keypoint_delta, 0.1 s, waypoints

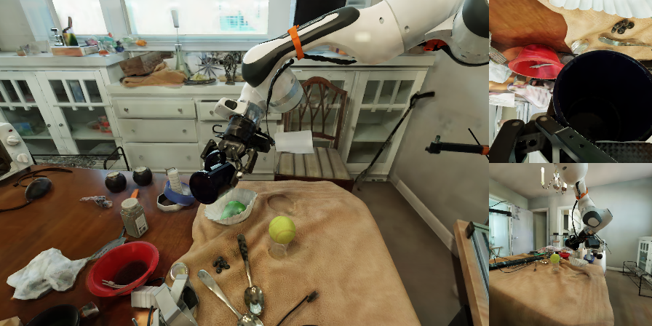R -71 339 485, -39 60 -70, 87 -1 -50, 83. Camera 511, -1 51 86, 100 1 0

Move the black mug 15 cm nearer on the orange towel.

R550437447567572582506595645
